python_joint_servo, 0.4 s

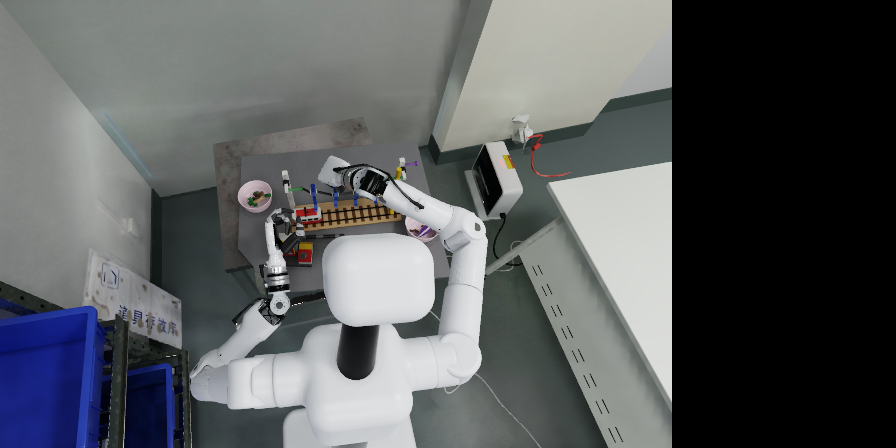R joints -92 -23 64 -91 33 0 65, 535 -15 190, 1 3 -100, 69 72 3, 12, tips -38 132 187, -45 165 207, -50 121 152, -70 125 143, -91 131 136. L joints -17 28 -39 -129 14 8 52, 422 104 252, 50 -71 51, 73 66 20, 14, tips 22 104 201, 22 154 212, 33 118 159, 55 122 155, 77 127 151. Camera -101 28 1124, 48 -3 -88, -11 -99 -2
right.servo_j([-1.613, -0.394, 1.110, -1.583, 0.576, 0.002, 1.127])
right.gripper.move(0.012)
right.move_thumb(-0.038, 0.132, 0.187)
right.move_index(-0.045, 0.165, 0.207)
right.move_middle(-0.050, 0.121, 0.152)
right.move_ring(-0.070, 0.125, 0.143)
right.move_little(-0.091, 0.131, 0.136)
left.servo_j([-0.298, 0.496, -0.681, -2.251, 0.253, 0.131, 0.901])
left.gripper.move(0.014)
left.move_thumb(0.022, 0.104, 0.201)
left.move_index(0.022, 0.154, 0.212)
left.move_middle(0.033, 0.118, 0.159)
left.move_ring(0.055, 0.122, 0.155)
left.move_little(0.077, 0.127, 0.151)

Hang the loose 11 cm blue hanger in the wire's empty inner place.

right.servo_j([-1.601, -0.391, 1.118, -1.572, 0.587, -0.002, 1.108])
right.gripper.move(0.000)
left.gripper.move(0.019)
left.move_index(0.022, 0.153, 0.212)
